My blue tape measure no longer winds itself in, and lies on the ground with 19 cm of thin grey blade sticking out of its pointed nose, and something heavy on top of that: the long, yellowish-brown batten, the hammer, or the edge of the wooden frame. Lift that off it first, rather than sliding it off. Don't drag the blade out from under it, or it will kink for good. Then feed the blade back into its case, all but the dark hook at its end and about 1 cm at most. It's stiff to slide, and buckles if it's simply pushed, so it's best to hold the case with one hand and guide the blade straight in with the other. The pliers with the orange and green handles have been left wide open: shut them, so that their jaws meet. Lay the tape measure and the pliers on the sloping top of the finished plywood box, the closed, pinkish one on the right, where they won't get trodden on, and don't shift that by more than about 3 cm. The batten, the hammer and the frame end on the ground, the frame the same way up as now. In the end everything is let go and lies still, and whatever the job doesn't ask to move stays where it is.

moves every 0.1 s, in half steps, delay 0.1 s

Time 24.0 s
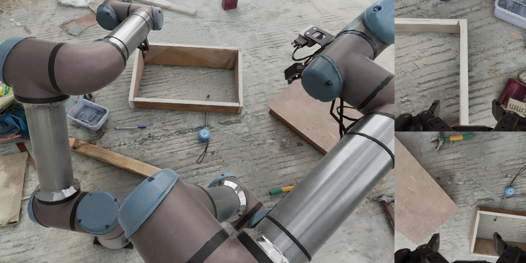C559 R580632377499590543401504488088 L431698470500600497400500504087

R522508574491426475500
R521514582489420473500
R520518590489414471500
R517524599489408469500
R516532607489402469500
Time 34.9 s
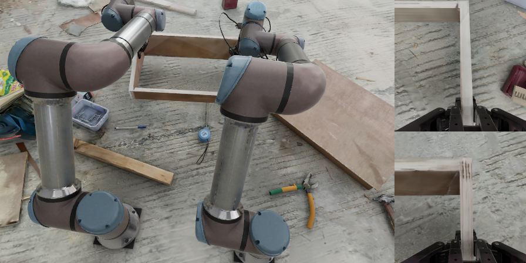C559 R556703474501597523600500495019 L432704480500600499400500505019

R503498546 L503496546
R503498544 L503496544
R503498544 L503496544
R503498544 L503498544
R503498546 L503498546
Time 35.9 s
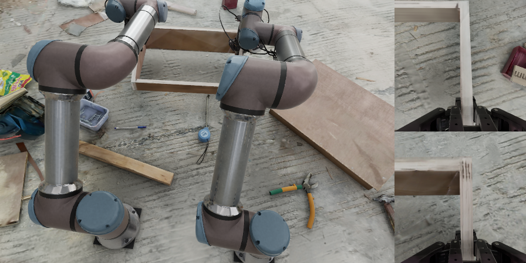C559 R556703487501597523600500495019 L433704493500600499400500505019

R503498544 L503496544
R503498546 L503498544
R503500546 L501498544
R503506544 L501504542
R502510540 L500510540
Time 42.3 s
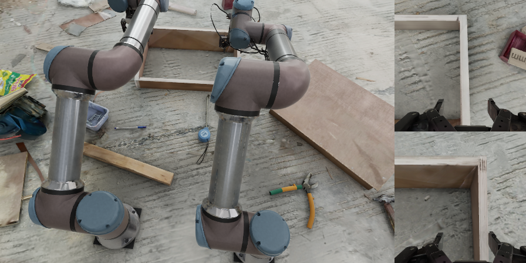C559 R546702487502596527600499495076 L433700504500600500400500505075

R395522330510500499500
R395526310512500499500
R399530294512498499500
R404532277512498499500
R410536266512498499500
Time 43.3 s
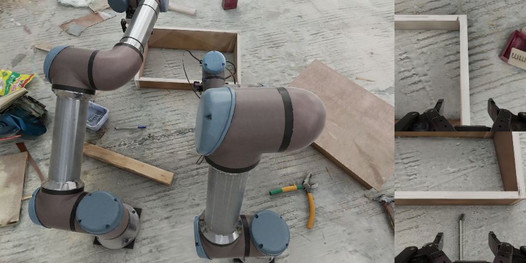C559 R518711426503592538600499495076 L433701504500600500400500505075

R469536288510500501500
R477532309508500501500
R484528335508500501500
R490522366
R494516404
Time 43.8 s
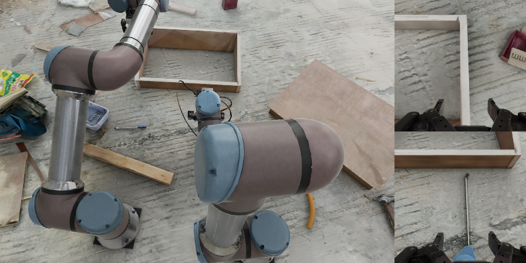C559 R513716395502591542600500495076 L433701504500600500400500505075

R495510438
R498506466
R500502482
R499500492
R500500498
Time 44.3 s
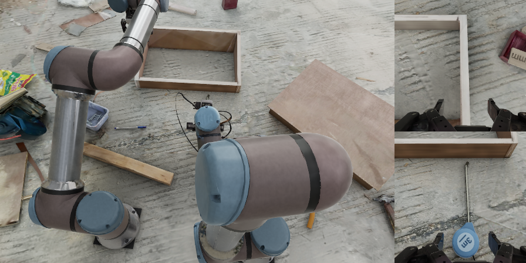C559 R512718386502590544600500495076 L433701504500600500400500505075

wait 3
R500510500
R500520500
R502530500
R502538498
R502542498
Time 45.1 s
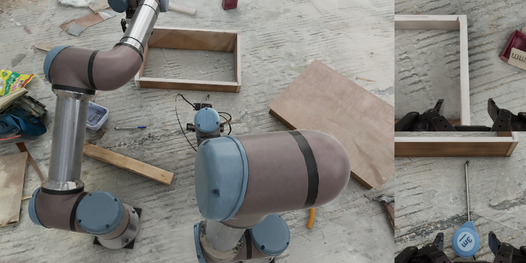C559 R512719385502590544600500495076 L433701504500600500400500505075

R502544498
R502542500
R502538500
R500534500
R500530500
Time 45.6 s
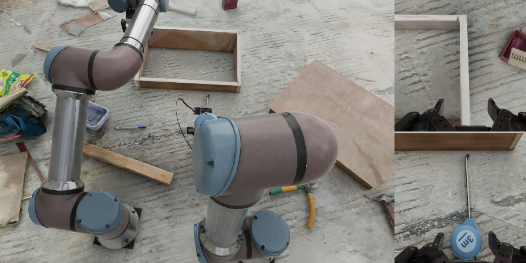C559 R512725385502590544600500495076 L433701504500600500400500505075

R500522500
R500516498
R500508498500498500460
R500504498500498500460
R500502500500498500460
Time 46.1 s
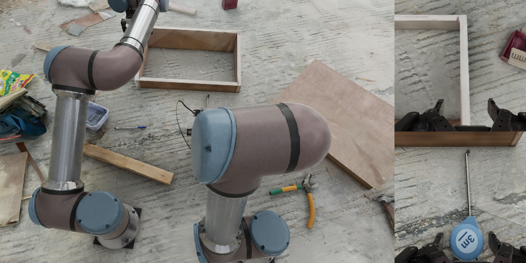C559 R513728385502590544600500496076 L433701504500600500400500505075

hold
R500500500500500500460
R500500500500500500460
R500490500500500500460
R500482500500500500460
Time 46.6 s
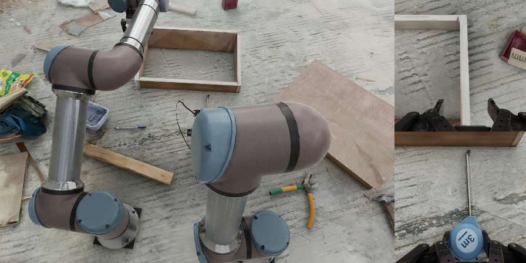C559 R513728385502590544600500496055 L433701504500600500400500505075

R500472500500496500490
R500464500500492500490
R500460502500482500490
R498458502500472500490
R498456502500464500490
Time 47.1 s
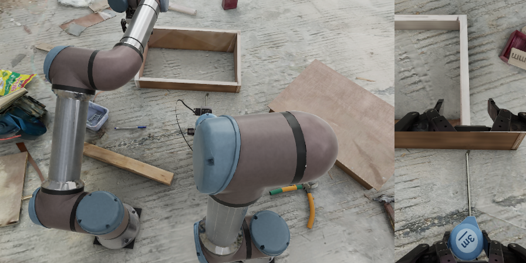C559 R513725385500590544600500500055 L433701504500600500400500505075

R498456502500458500490
R498456500500454500490
R498456500500452500490
R498460498500456500490
R498462500500460500490
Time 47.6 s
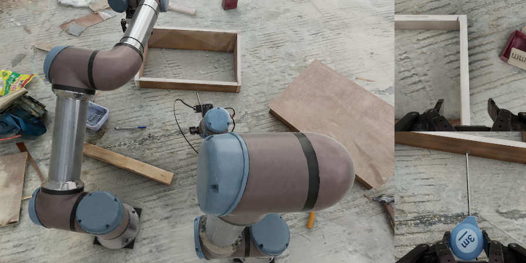C559 R512719385491590542598500521055 L433701504500600500400500505075

R498472502502470500490
R498480502502480500490
R500488502502490500490
R500492502
R500494502
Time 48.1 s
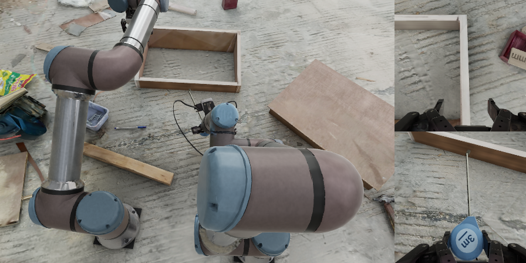C559 R512715385485590541594500535055 L433701504500600500400500505075

R500496500
hold
hold
hold
hold
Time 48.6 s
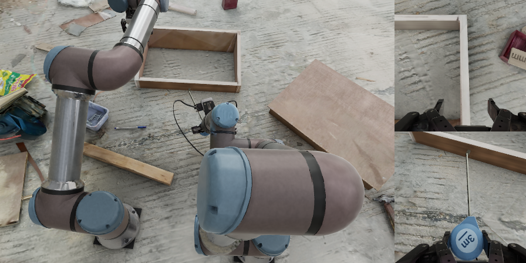C559 R512715385485590541593500536055 L433701504500600500400500505075

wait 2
L536506478492500499500
L626520418475502495500
L737532328453504493500
L722528337455504495500
L673518367465502496500
L710518304452502501500
L660512342464502502500
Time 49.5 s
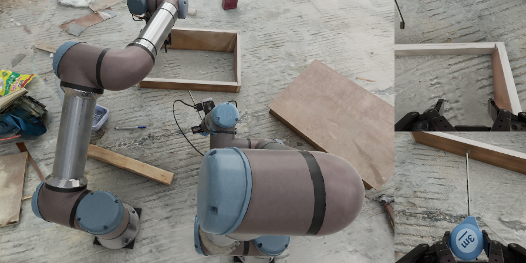C559 R512715385485590541594500535055 L459704486503598483400504507075

L710510262446502506500
L660506308458502506500
L670500268451502511500
L622498324465500510500
L601494340469500509500
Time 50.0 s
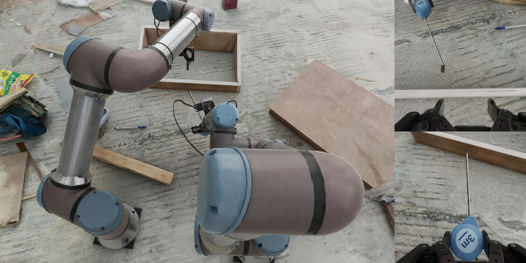C559 R512715385485590541594500535055 L486706457500592460400503507075

L565494390479500506500
L539496429486500503500
L522496461492500503500
L510498481
L505498491
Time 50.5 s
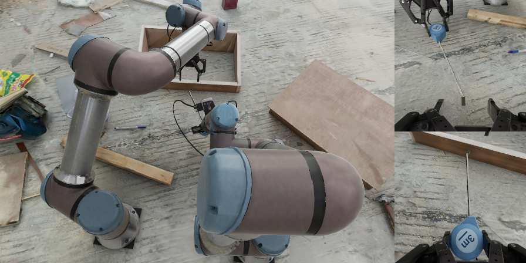C559 R512715385485590541594499535055 L495706441497587451400500507075

L504498496
L502498498
hold
hold
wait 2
L500510500500500500460
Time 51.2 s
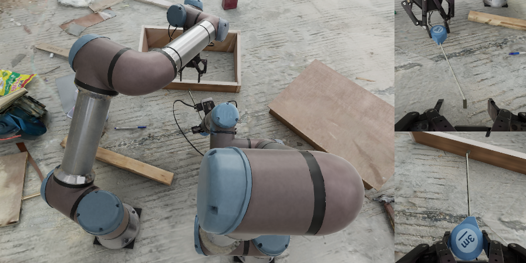C559 R512715385485590541594499535055 L496705440496586450400500507075

L498518500500500500460
L498528500500500500460
L498536500
L498542500500500500463
L498548500500500500478
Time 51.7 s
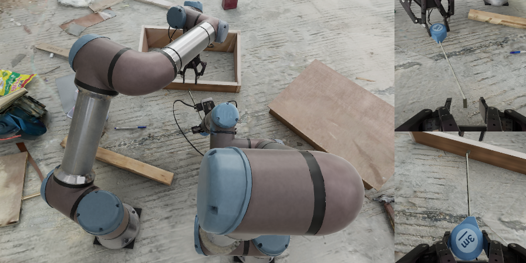C559 R512715385485590541594499535055 L496708440497587450400500507042

L498548500500500500492
L498548500500500500493
L498544500
L498540500
L498536500
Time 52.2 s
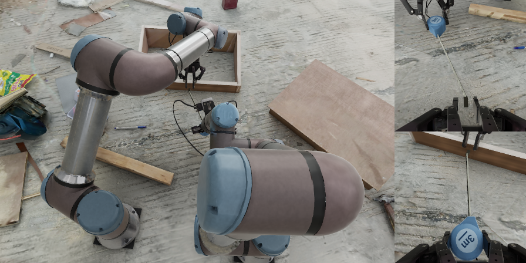C559 R512715385485590541594499535055 L496714440497587450400500507028

L498532500
L498526500
L498520500
L498514500498500500472
L498508500498500500472
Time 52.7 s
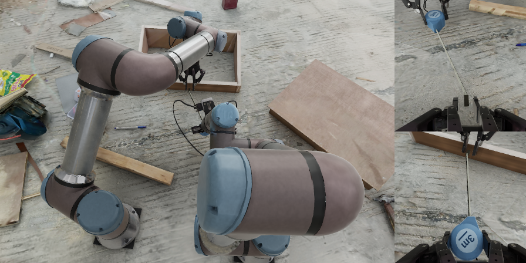C559 R512715385485590541594499535055 L496717440497587450400500507028

L498506500500500500472
hold
L498500500500500500482
L498500500500500500492
L503498492500500500492
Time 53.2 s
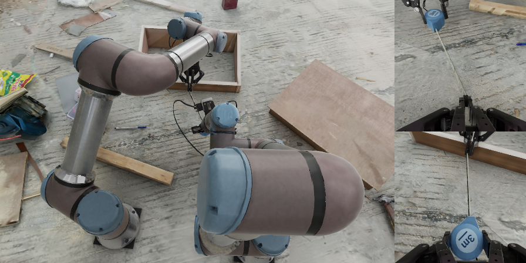C559 R512715385485590541594500535055 L496718440497587450400500507008

L506498481500500500492
L509498473
L514494464
L518494460
L520494458
L520494458
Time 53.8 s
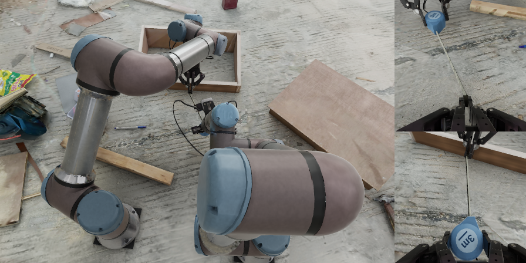C559 R512715385485590541594500535054 L496719437497587450400500506008

L520494458
L520494458
L519494456
L519494456
L519494456
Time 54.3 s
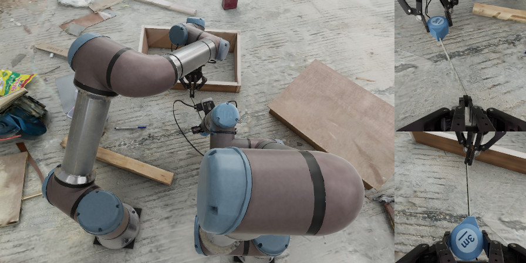C559 R512715385485590541594500535054 L499718431497587450400500507008

L519494456
L519494456
L517494456
L518494458
L518494458
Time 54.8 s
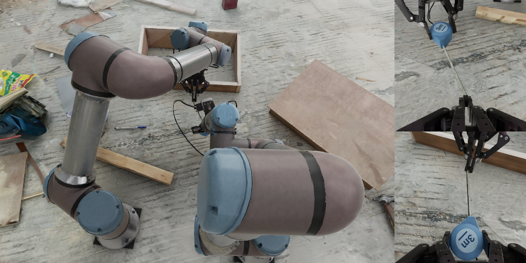C559 R512715385485590541594500535054 L501718425497587450400500506008

L520494458
L519494456
L519494456
L519494456
L519494456
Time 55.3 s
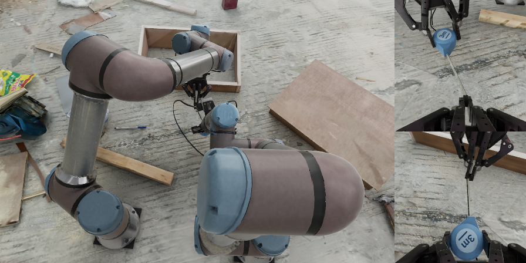C559 R512715385485590541594499535054 L504718418497587450400500507008

L517494456
L517494456
L517494456
L517494456
L519494456
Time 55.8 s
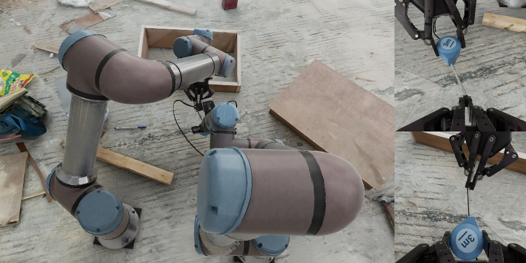C559 R512715385485590541594499535054 L506718412497587450400500506008

L519494456
L519494456
L519494456
L518494458
L518494458
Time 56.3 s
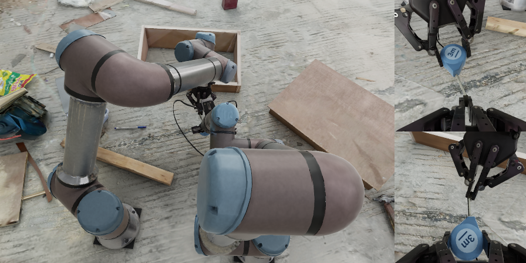C559 R512715385485590541594499535054 L508717406497587450400500507008

L516494462
L514494464
L513496470
L511496473
L512496477
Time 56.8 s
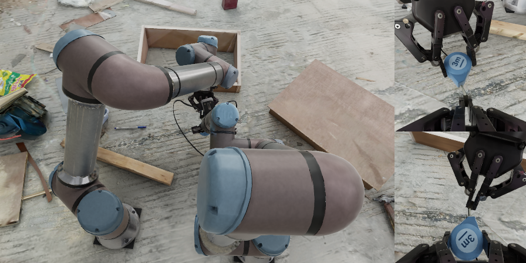C559 R512715385485590541594500535054 L510717400497587450400500507008

L510494477
L508494481
L506496485
L505496489
L505496493
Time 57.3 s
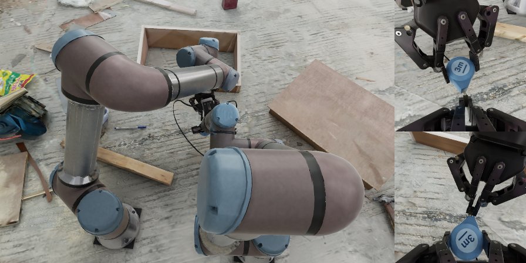C559 R512715385485590541594500535054 L511717398497587450400500507008

L504496496500500500520
L504496496500500500520
L504496496500500500520
L502496498500500500520
L501496508500500500515
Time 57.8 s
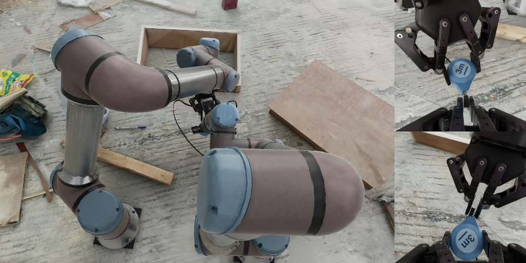C559 R512715385485590541594499535054 L512717397497587450400500506020

L500496516
L500496516
L500496522500500500540
L498496522500500500540
L499494524500500500540
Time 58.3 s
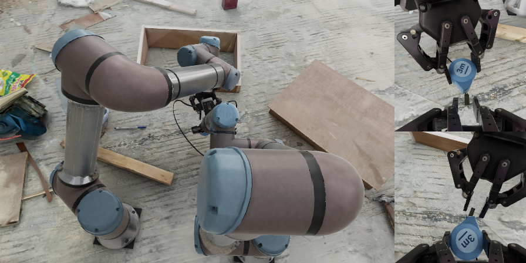C559 R512715385485590541594499535054 L512716398497587450400500507028

L499490526500500500540
L499486528500500500537
L499482528500500500522
L499478528500500500508
L499478526500500500508
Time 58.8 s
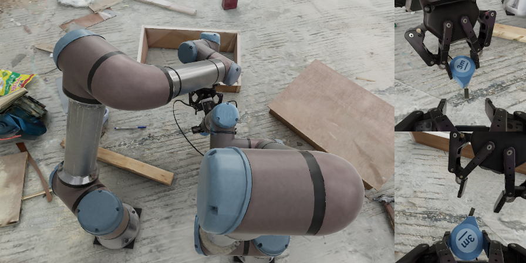C559 R512715385485590541594499535054 L512714401497587450400500507070

L499480526
L498486520
L498492514
L497498510
L497502506
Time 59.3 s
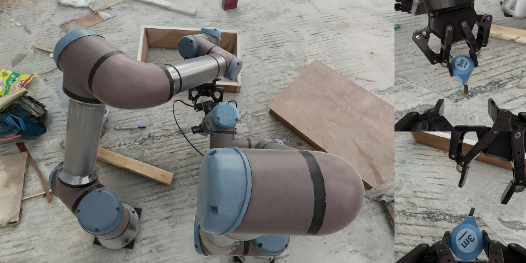C559 R512715385485590541594499535054 L513710404497587450400500507076

L497502506
L497504506
L498504504
L498502504
hold
hold
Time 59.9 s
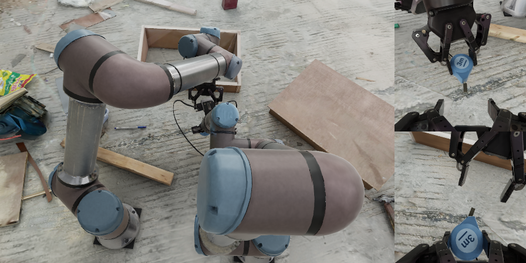C559 R512715385485590541594499535054 L512711405497587450400500507076

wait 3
L481484514
L431440552
L359384592
L291330617
L317350596
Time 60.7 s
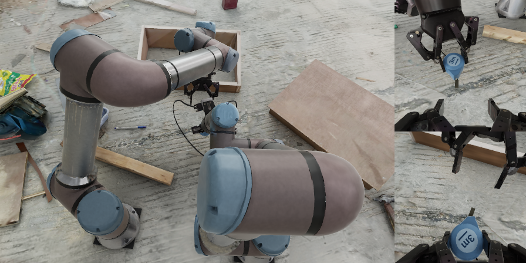C559 R512715385485590541594499535054 L505705410497586450400500507076

L300342584
L329366559
L374402540
L418434523
L455462511
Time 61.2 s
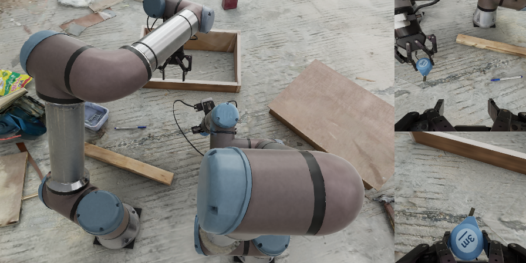C559 R512715385485590541594500535054 L478684423497586450400500507076

L478480504
L490488501
L496494500
hold
hold
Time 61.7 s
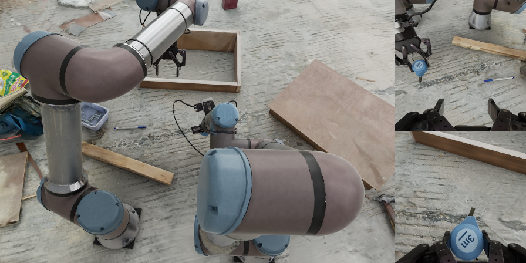C559 R512715385485590541594500535054 L474680424497586450400500507076

L504502500
L504504500
L504504500
L504504500
L502504498
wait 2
